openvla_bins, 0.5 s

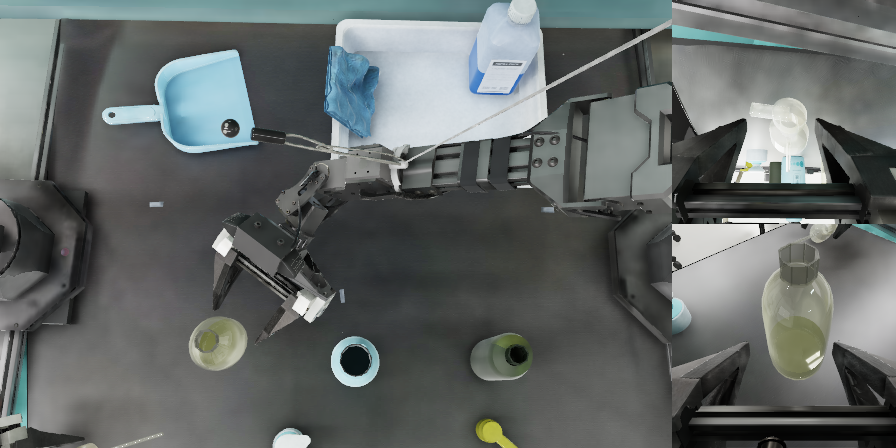R -118 117 737, -54 81 21, -79 -58 18, 62. L -317 296 734, 64 1 77, -29 -93 25, 51. Camera 803, -1 -26 -97

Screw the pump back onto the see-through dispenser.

128 128 128 128 128 128 249 128 128 128 129 129 129 55
